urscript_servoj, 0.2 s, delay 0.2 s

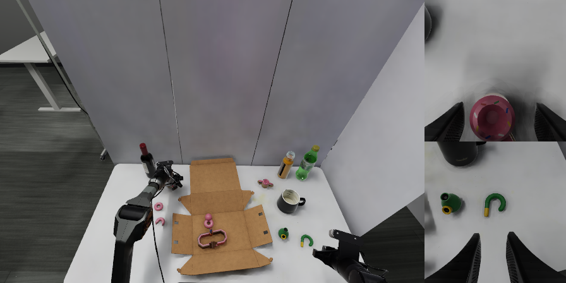R joints -12 40 -34 -1 51 2, 189 -356 210, 60 -12 -79, -24 -97 -3, 21. L joints -8 135 -106 11 42 -26, 551 265 33, 40 7 -91, 21 -98 1, 61. Camera -46 32 945, 71 2 -71, 3 -100 1
servoj([-0.2082, 0.7028, -0.5927, -0.0190, 0.8923, 0.0283]) # right
rq_move(201) # right
servoj([-0.1476, 2.3616, -1.8417, 0.1945, 0.7250, -0.4578]) # left
rq_move(98) # left

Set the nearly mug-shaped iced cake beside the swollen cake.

servoj([-0.2186, 0.7053, -0.6074, 0.0001, 0.8944, 0.0004]) # right
rq_move(203) # right
servoj([-0.1392, 2.3633, -1.8441, 0.1973, 0.7236, -0.4579]) # left
rq_move(100) # left
